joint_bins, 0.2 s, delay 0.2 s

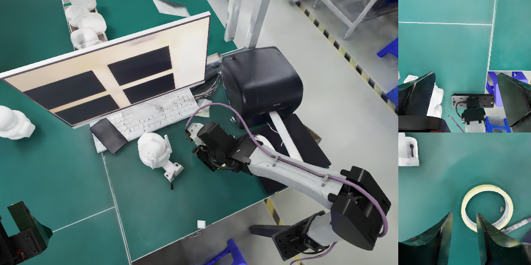R joints 29 102 69 -27 -1 -1, 353 -113 68, 43 25 -86, 50 -87 0, 32. L joints 11 86 108 -85 5 9, 282 354 303, 46 0 -89, 0 -100 1, 87. Camera 172 9 806, 36 -16 -92, -39 -92 1

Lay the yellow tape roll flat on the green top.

128 128 128 128 128 128 93 128 128 128 128 128 128 255
